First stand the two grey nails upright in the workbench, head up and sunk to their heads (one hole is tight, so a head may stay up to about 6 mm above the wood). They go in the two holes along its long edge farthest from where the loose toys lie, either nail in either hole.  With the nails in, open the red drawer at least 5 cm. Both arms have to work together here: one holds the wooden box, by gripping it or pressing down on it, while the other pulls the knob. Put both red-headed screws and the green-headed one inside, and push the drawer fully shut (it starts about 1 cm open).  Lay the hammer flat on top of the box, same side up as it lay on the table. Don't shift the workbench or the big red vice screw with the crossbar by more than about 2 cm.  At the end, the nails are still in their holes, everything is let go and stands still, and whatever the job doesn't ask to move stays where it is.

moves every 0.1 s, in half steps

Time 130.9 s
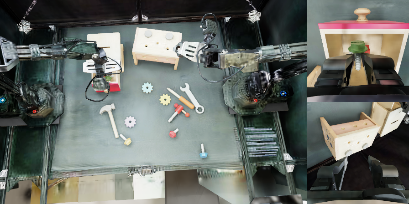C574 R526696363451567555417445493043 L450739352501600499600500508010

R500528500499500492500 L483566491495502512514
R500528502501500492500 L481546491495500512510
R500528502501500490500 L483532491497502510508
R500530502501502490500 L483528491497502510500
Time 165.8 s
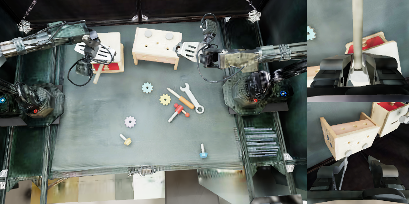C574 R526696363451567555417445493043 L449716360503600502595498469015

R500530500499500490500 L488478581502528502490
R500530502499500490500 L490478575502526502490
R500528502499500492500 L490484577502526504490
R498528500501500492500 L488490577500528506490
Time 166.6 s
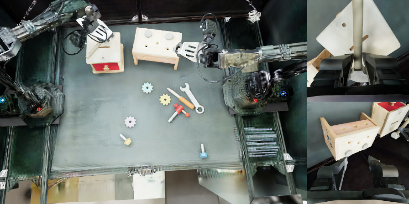C574 R526696363451567555417445493043 L446716383500600501581501441015

R500528502499502492500 L493554515
R498528500499500492500 L492552503
R500528500501500492500 L490548495
R500528500501500492500 L490530495498500502517
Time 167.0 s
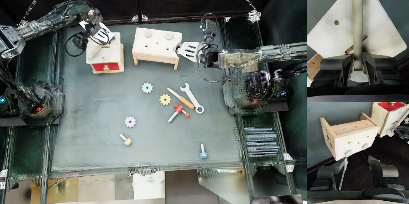C574 R525696363451567555417445493043 L446724384500600501580500440016

R500528502501502492500 L490516495498500502517
R500528502499500492500 L490508495498500502514
R500528500499500492500 L492506495
R500530500499500490500 L492504495
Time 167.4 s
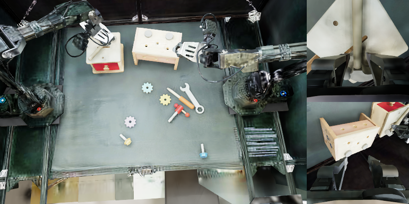C574 R525696363450567555417445493043 L446725384500600501580500440030

R502528502501502490500 L492504495
R502528502501502490500 L492504495
R500528502501502492500 L490482495
R500528502501502492500 L490458495498500504500
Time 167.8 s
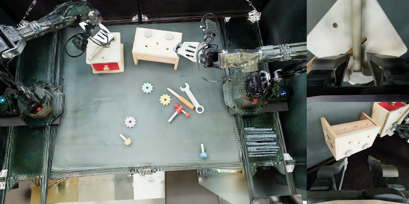C574 R526696363451567555417445493043 L445724384499600499580501440030

R498528500501500492500 L489434491
R498528500499500492500 L487420489
R498528500499500492500 L472414476
R500530500499500492500 L462412467
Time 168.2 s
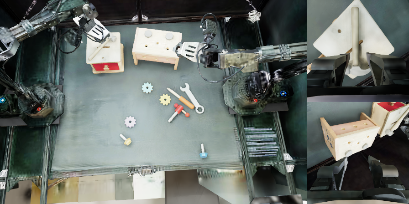C574 R525696363451567555417445493043 L442713381497600498580501440030

R500528500501500492500 L453412458
R500528502501500492500 L447414452
R502528502501502490500 L462444467
R502528502501502490500 L479474480
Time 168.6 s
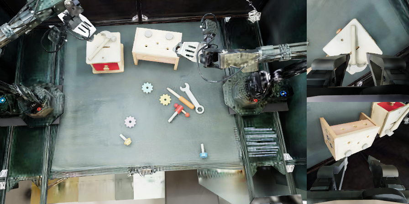C574 R526696363451567555417445493043 L435701375499600500580501440030

R502530502501502490500 L494494494
R498528500501500492500 L498498496
R498528502499500492500 L498498496
R498528500499500492500 L498498496
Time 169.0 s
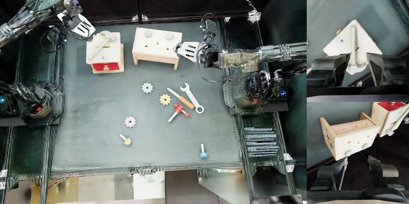C574 R525696363451567555417445493043 L434701375499600500580501440030

R500528502499500492500 L498498496
R500528502501502492500 L498498496
R502528502501502490500 L498498496
R502528502501502490500 L498498496
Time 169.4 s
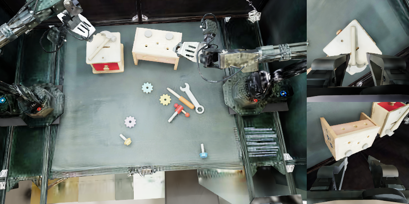C574 R526696363451567555417445493043 L434701375498600500580501440030

R500528502501500492500 L498498496
R500528502501500492500
R498528500499500492500
R500528502499502492500
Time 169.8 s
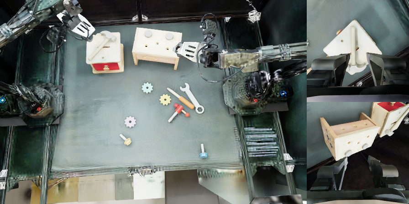C574 R525696363451567555417445493043 L434700374499600500580501440030

R500528502501502492500
R500528502501500490500
R500528502501500490500
R500528502501502492500
R500528502499502492500
R500530502499500490500
R500530502499500490500
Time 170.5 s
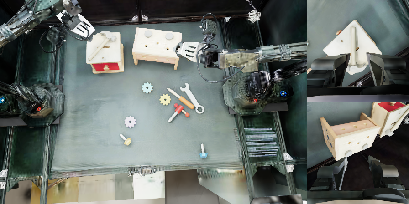C574 R525696363451568555417445493043 L434700374499600500580501440030

R500526502501502492500
R500526502501502492500
R500526502501502492500
R500528502501502492500
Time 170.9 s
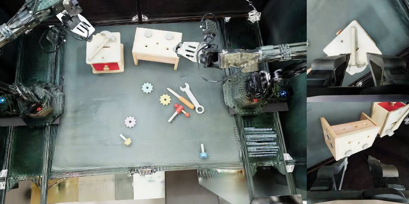C574 R526696363451567555417445493043 L434700374499600500580501440030

done
